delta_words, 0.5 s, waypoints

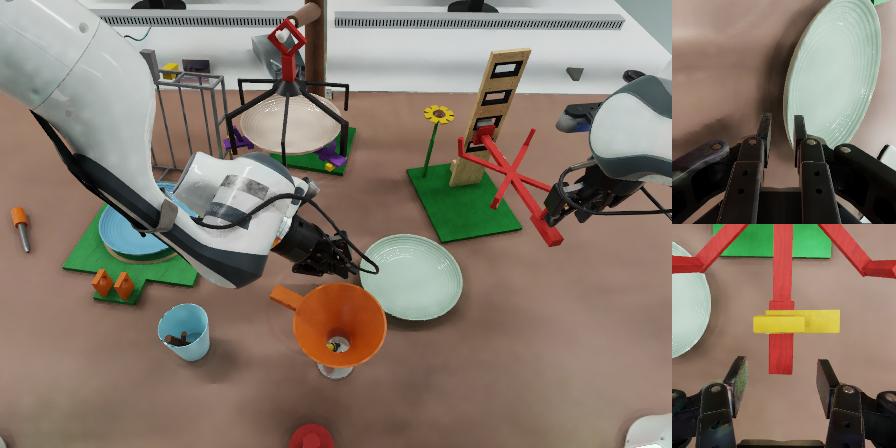R 394 521 465, -6 99 16, 97 2 25, 50. L 42 678 462, 70 71 2, 71 -70 3, 17. Camera 728, 2 76 65, 100 -3 0

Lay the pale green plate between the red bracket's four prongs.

R right 0 close 1 L right 6 down 2 away 4 tipright 1 close 1
